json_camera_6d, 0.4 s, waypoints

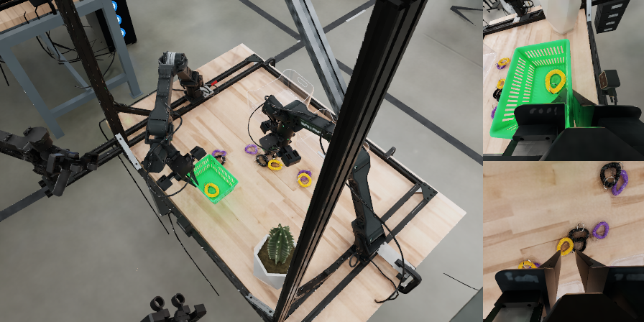R 123 -28 1372, -18 53 83, -48 -78 40, 22. L -157 76 1272, 56 72 42, -72 67 -18, 4. Camera 1223, 0 -56 -83
{"right": {"position": [0.123, -0.028, 1.372], "rotation": [-0.862, 0.323, -0.392, -0.475, -0.783, 0.400], "gripper": 0.022}, "left": {"position": [-0.157, 0.076, 1.272], "rotation": [0.410, 0.200, -0.890, -0.724, 0.665, -0.184], "gripper": 0.004}}

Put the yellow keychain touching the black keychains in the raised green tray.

{"right": {"position": [0.143, -0.008, 1.401], "rotation": [-0.968, 0.029, -0.251, -0.165, -0.824, 0.542], "gripper": 0.023}, "left": {"position": [-0.158, 0.076, 1.272], "rotation": [0.409, 0.201, -0.890, -0.724, 0.665, -0.183], "gripper": 0.000}}
